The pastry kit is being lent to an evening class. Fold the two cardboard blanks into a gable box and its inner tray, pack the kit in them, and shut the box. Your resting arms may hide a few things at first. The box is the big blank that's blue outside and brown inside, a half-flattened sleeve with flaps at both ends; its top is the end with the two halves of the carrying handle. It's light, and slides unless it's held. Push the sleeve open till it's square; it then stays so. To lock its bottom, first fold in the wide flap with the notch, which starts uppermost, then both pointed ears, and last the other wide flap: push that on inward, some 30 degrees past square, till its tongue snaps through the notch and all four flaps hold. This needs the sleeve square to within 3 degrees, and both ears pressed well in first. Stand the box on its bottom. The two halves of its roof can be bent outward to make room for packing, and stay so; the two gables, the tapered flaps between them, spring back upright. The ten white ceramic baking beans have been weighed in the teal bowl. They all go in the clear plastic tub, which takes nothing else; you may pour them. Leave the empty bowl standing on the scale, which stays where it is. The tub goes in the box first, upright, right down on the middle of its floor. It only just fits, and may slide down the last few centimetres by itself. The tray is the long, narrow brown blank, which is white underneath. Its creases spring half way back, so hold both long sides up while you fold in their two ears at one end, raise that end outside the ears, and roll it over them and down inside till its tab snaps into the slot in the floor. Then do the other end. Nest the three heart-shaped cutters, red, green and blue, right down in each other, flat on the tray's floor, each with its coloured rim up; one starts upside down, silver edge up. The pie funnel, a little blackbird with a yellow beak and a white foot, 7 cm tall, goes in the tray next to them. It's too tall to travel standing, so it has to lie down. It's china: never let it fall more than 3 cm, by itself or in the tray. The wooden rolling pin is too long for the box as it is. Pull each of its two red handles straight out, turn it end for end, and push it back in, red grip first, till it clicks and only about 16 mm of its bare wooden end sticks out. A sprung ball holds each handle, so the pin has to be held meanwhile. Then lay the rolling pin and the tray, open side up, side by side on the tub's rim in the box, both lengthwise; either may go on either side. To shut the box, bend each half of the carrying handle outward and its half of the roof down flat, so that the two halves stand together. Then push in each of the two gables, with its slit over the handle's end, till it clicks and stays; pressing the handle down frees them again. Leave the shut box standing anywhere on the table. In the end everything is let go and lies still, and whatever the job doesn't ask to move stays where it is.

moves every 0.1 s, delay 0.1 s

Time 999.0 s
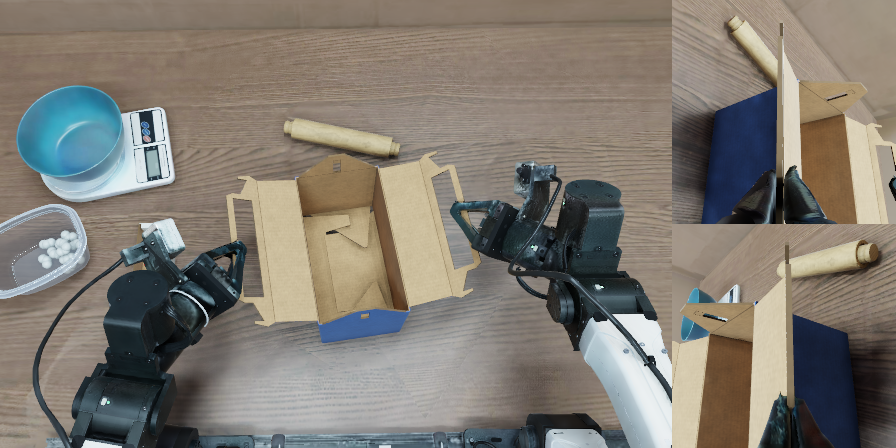C569 R535679326430545556561578512003 L464677310540541582562422509002

R503508497496501509498 L502511498499502493498
R503507497496500509498 L502511498499502493498
R502506497496500510498 L502511498499502492498
R501506497497500510498 L502512498499503492498
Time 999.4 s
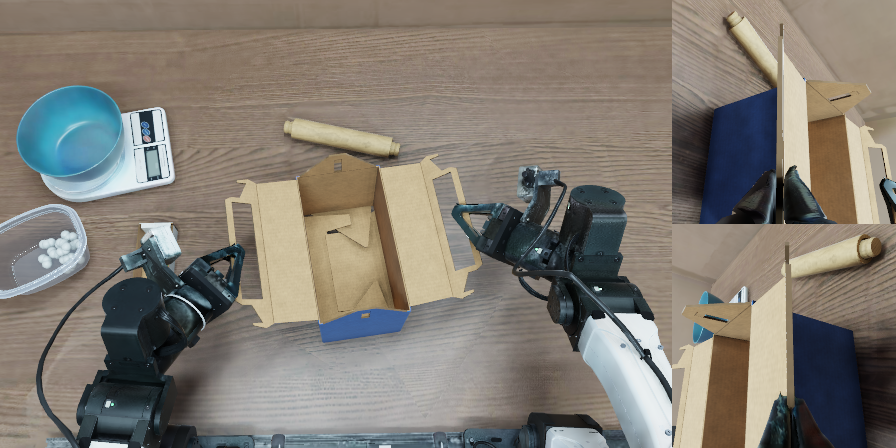C569 R536682326428541555555583511003 L463680310543537582556418508002

R501504497497500508498 L503510498498503494498
R501502496497500506498 L504506498498503496498
R500501496497499504498 L504504498498503497498
R500501496497499504498 L504504498498503498498
